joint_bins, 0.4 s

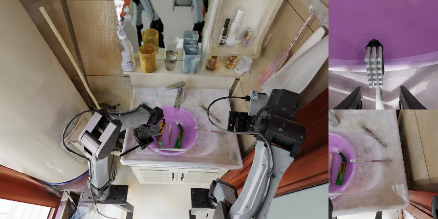R joints -24 61 92 -86 -12 -16, 203 -303 349, 61 -5 -79, -8 -100 0, 98. L joints -35 110 71 -65 -5 20, 236 104 36, -15 22 -96, -82 -57 0, 38. Camera -121 -35 873, 57 3 -82, 4 -100 -1

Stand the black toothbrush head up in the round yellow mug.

128 128 128 128 128 128 255 128 128 128 129 128 130 12
